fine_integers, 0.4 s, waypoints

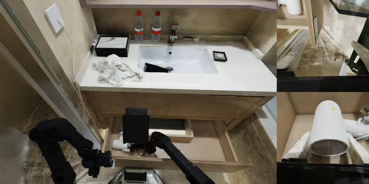R 298 118 73, 7 96 -28, 100 -7 1, 71. L 94 214 351, 13 0 -99, -99 0 -13, 101. Camera -67 -26 1205, 64 4 -77, 4 -100 -1
29782,11814,7317,-14715,-13791,-11158,7085,9396,21429,35079,-21513,21542,-1406,10100

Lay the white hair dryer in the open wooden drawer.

28572,12306,6748,-14435,-13739,-10930,3045,9388,21441,35078,-21527,21552,-1382,10100
